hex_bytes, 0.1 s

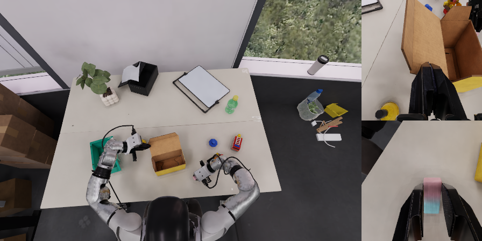R 79 962 141, -58 76 -27, -52 -9 85, 19. L -152 829 261, 78 59 20, 26 -2 -97, 0. Camera 1002, 0 90 43, 100 0 0

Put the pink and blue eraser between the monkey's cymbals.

8048177F3766888862FFF800800800800800800FFF
